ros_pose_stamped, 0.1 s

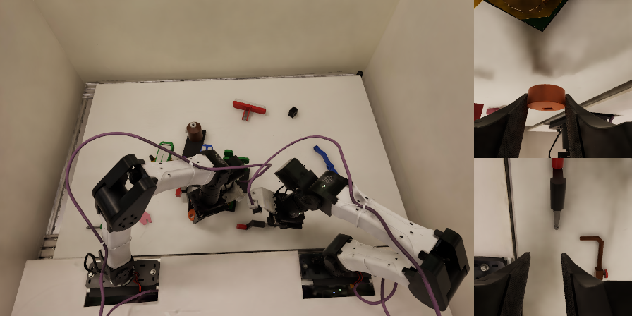R 114 -152 106, -1 48 -88, 100 2 0, 35. L 165 102 38, -10 19 -98, -91 -42 1, 39. Camera -169 -24 945, 51 -1 -86, -4 -100 -1
right_pose: {position: {x: 0.1137, y: -0.1519, z: 0.1056}, orientation: {x: -0.679, y: -0.692, z: -0.172, w: 0.175}}
right_gripper: {position: 0.0347}
left_pose: {position: {x: 0.1649, y: 0.1016, z: 0.0376}, orientation: {x: -0.837, y: 0.538, z: 0.092, w: 0.053}}
left_gripper: {position: 0.0395}

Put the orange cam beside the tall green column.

right_pose: {position: {x: 0.1138, y: -0.1519, z: 0.1057}, orientation: {x: -0.679, y: -0.692, z: -0.172, w: 0.175}}
right_gripper: {position: 0.0351}
left_pose: {position: {x: 0.1632, y: 0.1041, z: 0.0336}, orientation: {x: -0.838, y: 0.532, z: 0.104, w: 0.065}}
left_gripper: {position: 0.0261}
